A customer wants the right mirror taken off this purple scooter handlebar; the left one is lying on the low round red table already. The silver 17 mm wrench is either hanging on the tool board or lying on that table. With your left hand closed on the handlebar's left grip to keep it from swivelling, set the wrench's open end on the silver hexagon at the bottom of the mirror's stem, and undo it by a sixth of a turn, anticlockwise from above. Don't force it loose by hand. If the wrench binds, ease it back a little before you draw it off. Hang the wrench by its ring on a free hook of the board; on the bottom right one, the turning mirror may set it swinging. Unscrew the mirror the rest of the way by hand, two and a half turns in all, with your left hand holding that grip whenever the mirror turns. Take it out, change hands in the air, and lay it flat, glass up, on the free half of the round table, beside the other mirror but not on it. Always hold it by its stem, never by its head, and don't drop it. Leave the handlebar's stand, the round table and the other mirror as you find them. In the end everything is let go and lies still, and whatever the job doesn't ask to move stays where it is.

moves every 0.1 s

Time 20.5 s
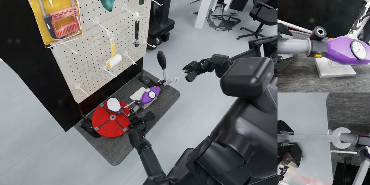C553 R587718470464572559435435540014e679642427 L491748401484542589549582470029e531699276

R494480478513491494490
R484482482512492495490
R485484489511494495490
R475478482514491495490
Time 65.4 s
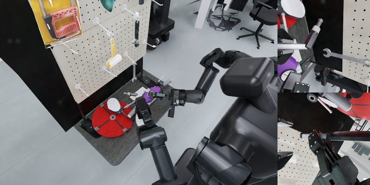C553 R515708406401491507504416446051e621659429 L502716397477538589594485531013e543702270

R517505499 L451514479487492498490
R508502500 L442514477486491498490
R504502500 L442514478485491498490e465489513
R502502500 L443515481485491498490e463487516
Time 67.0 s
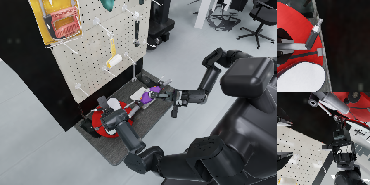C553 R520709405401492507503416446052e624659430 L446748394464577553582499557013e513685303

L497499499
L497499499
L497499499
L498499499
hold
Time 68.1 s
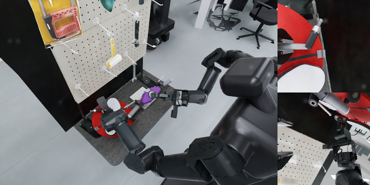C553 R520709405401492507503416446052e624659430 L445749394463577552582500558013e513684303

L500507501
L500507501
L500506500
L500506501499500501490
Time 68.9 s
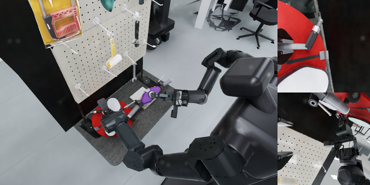C553 R520709405401492507503416446052e624659430 L444754394462577552581501558013e512683304

L500506500
L501505501
L501505501
L501507501
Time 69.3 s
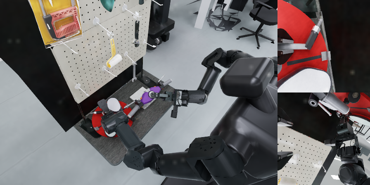C553 R520709405401492507503416446052e624659430 L444757394462577552581501558013e512683305

L501508501
L501505501
L502504500
L502504499
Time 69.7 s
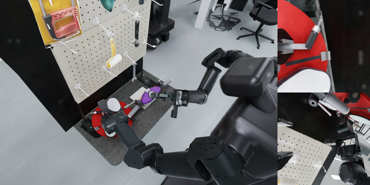C553 R520709405401492507503416446052e624659430 L444757395462576552581501558013e513683306

L500500500
L500500500500500500490
hold
hold
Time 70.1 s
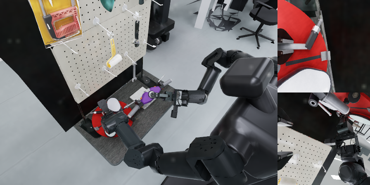C553 R520709405401492507503416446052e624659430 L444757395462576552582501558013e512682306

hold
hold
L500501500500500500520
L500501500500500500520
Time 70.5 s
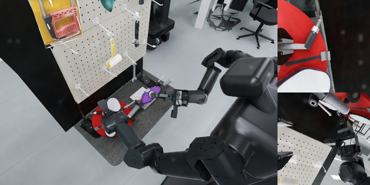C553 R520709405401492507503416446052e624659430 L444757395462576552581501558021e512683306

L501501500500500500516
L501500500500500500505
hold
hold
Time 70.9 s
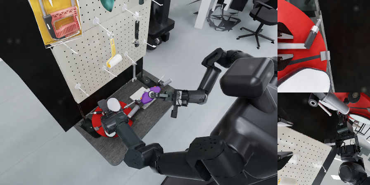C553 R520709405401492507503416446052e624659430 L444757395462576552582501558031e513683306

hold
L501495497
L502489496
L504477492500500500505
L508468489500500500505
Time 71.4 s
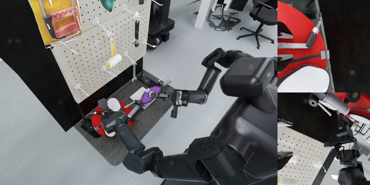C553 R520709405401492507503416446052e624659430 L446751392462577551581501558034e512685301

L513457481501500501512
L518453474501500500510
L516459475501500500512
L513465480501500501508
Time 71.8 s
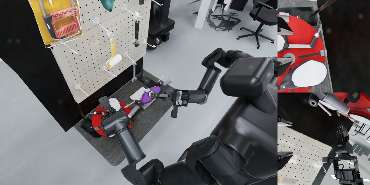C553 R520709405401492507503416446052e624659430 L452734383462577552581501558048e513688289

L510477487501500501507
L505485492
L503495496e496498494
L500498498e495497496
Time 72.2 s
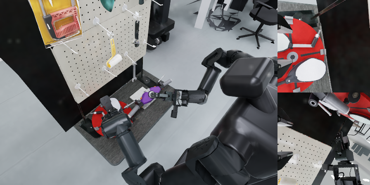C553 R520709405401492507503416446052e624659430 L454729380462576552581501558053e514689286

hold
hold
hold
hold
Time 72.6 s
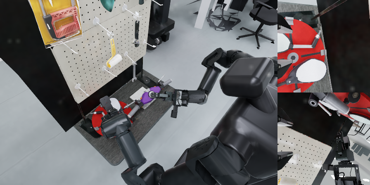C553 R520709405401492507503416446052e624659430 L454729380462576552581501559053e513689285

hold
hold
hold
hold
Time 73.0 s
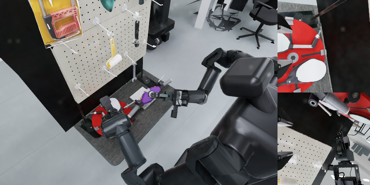C553 R520709405401492507503416446052e624659430 L454729380462576552581501558053e513689285

hold
hold
hold
hold
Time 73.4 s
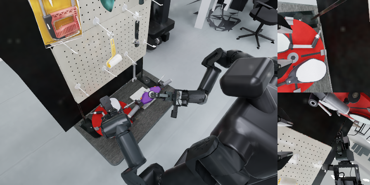C553 R520709405401492507503416446052e624659430 L454729380462576552581501558053e513689285

done
